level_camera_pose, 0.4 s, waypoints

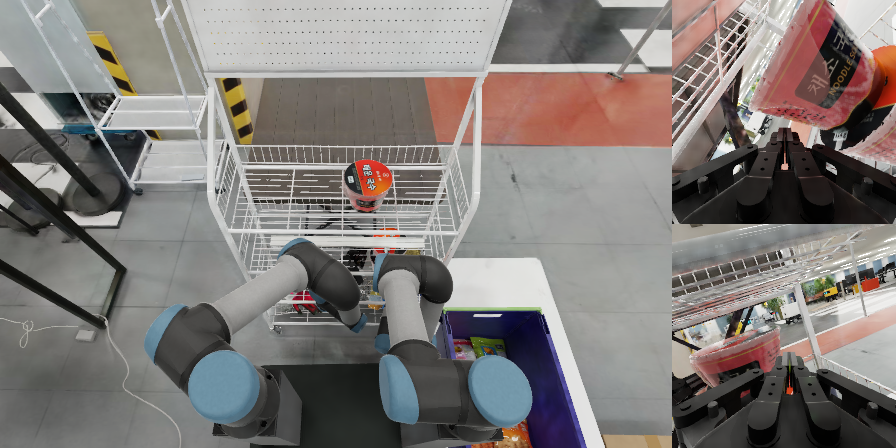R 245 1262 601, 30 -5 95, 91 31 -27, 1. L 113 1273 724, 66 6 75, 33 87 -36, 1. Camera 1817, -1 84 54, 100 1 0
R561816400530495595591531473001 L528818431566506575533587464001

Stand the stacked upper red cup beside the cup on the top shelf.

R563814407533493594590532471000 L530816435575503566529588463001
